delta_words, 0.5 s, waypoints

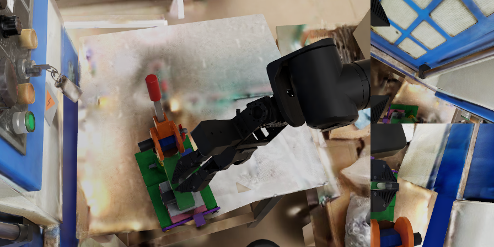R -7 874 221, -57 76 -31, -45 3 90, 11. L -209 511 -73, -32 84 44, 81 0 59, 108. Camera 1039, 0 93 37, 100 0 0

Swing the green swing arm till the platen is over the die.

R right 4 down 1 away 2 tipaway 0 open 15 L open 1
